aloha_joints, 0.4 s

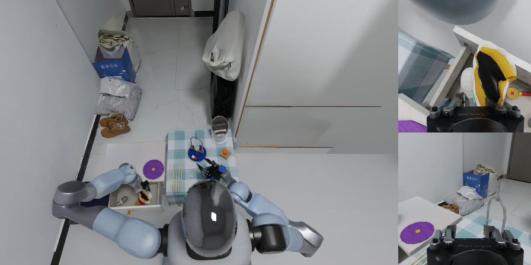R joints -62 48 -6 131 35 -27 15, 426 2 220, 74 58 -34, 62 -79 0, 51. L joints -31 -25 107 -93 22 -26 33, 345 356 -33, -5 -16 -99, -50 86 -12, 24. Camera -81 20 1327, 54 -1 -84, -5 -100 -2
[-0.542, -0.441, 1.864, -1.617, 0.385, -0.445, 0.579, 0.23, -1.084, 0.837, -0.106, 2.280, 0.619, -0.472, 0.260, 0.50]

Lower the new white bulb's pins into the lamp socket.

[-0.585, -0.376, 1.787, -1.646, 0.151, -0.469, 0.677, 0.00, -1.054, 0.808, -0.141, 2.280, 0.650, -0.452, 0.291, 0.51]
